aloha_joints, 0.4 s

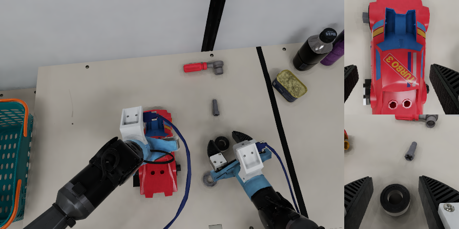R joints 14 85 -8 -1 -43 0, 310 -205 49, 84 23 -50, 26 -97 -1, 61. L joints -48 101 -78 9 54 -51, 309 6 95, 30 -14 -94, -2 -99 14, 95. Camera 169 -44 723, 33 -3 -94, -11 -99 -1
[-0.844, 1.765, -1.367, 0.154, 0.934, -0.890, 0.99, 0.250, 1.475, -0.139, -0.013, -0.746, 0.003, 0.64]

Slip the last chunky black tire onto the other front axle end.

[-0.851, 1.766, -1.372, 0.155, 0.941, -0.891, 1.00, 0.238, 1.474, -0.124, -0.034, -0.771, 0.006, 0.62]
